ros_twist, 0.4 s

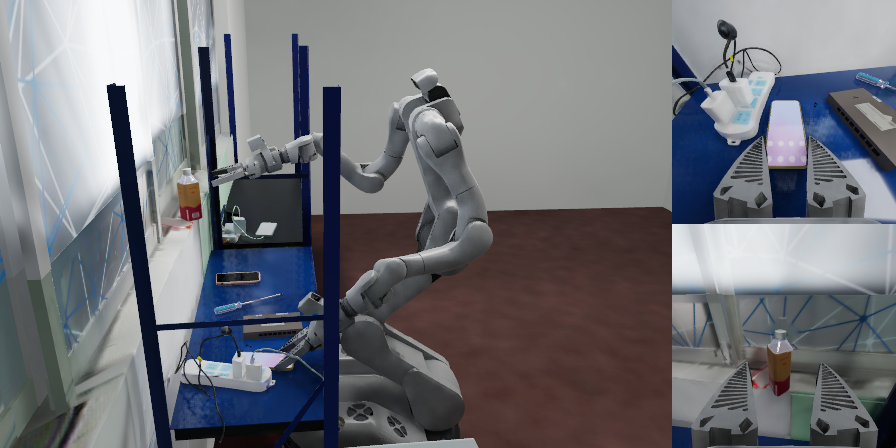R 551 -132 374, 95 14 -27, 14 -99 0, 119. L 303 457 17, 74 -9 -67, -12 -99 0, 75. Base. Camera 215 1879 931, -4 -94 -34, -100 4 0

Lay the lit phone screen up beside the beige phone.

right_twist: {linear: {x: 0.000, y: 0.000, z: 0.000}, angular: {x: 0.00, y: 0.00, z: 0.00}}
right_gripper: {position: 0.119}
left_twist: {linear: {x: 0.002, y: 0.000, z: 0.001}, angular: {x: 0.00, y: -0.01, z: 0.01}}
left_gripper: {position: 0.055}
cmd_vel: {linear: {x: 0.000, y: 0.000}, angular: {z: 0.000}}
